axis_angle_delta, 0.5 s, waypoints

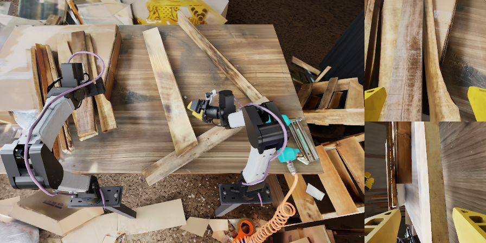R 367 -103 89, 37 86 -36, 3 -40 -92, 59. L 406 346 226, 71 23 -67, 28 -96 -3, 94. Camera -162 -50 903, 50 0 -87, -2 -100 -1

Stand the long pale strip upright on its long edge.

right position: -1.7 2.5 -2.2; rotation: -0.87 -0.30 -0.39 3.0; gripper: 6.0
left position: -0.2 3.3 -2.2; rotation: -0.34 -0.91 -0.24 2.3; gripper: 9.4
